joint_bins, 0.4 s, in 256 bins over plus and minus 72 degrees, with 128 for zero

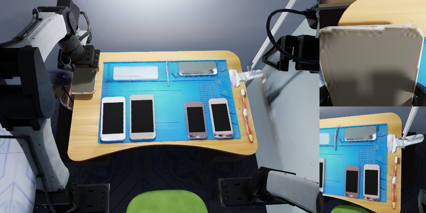R joints -13 76 93 -83 -20 -8, 272 -273 286, 45 26 -86, 6 -96 -26, 98. L joints -1 123 95 -60 2 2, 418 256 33, 4 -4 -100, -5 -100 4, 82. Camera -10 40 723, 37 -5 -93, -4 -100 3

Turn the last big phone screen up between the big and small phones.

129 128 119 132 114 131 255 127 123 125 125 147 127 105
